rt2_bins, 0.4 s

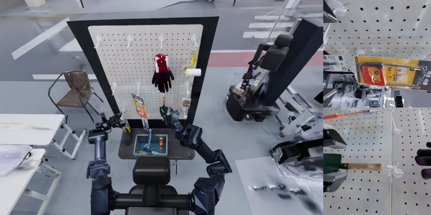R 548 -58 565, 92 40 -3, 40 -92 0, 47. L 609 280 404, 44 -90 2, -90 -44 0, 107. Camera -107 -68 1318, 67 4 -74, 2 -100 -3

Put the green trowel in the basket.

0 163 133 157 132 115 134 143 128 128 128 128 128 128 0
